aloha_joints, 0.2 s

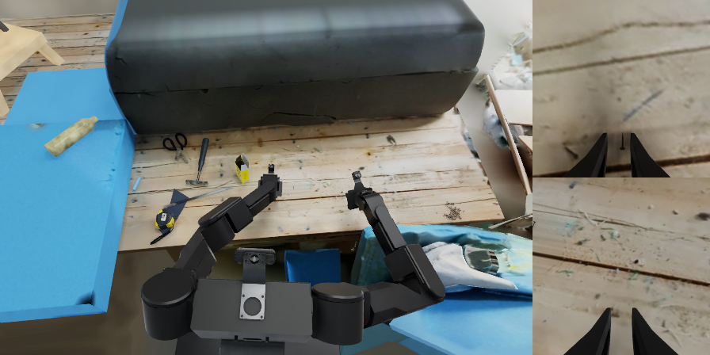R joints -30 52 34 -90 -58 -2 51, 518 -343 133, 62 20 -76, 31 -95 0, 17. L joints 54 7 -62 41 50 41 -65, 576 -18 14, 24 0 -97, -1 -100 -1, 18. Camera -168 -41 1265, 55 3 -83, 5 -100 0
[0.937, 0.129, -1.078, 0.711, 0.876, 0.710, -1.133, 0.18, -0.529, 0.910, 0.597, -1.563, -1.015, -0.037, 0.896, 0.17]

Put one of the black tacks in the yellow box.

[0.926, 0.126, -1.076, 0.714, 0.883, 0.708, -1.136, 0.10, -0.526, 0.908, 0.598, -1.566, -1.013, -0.039, 0.894, 0.18]
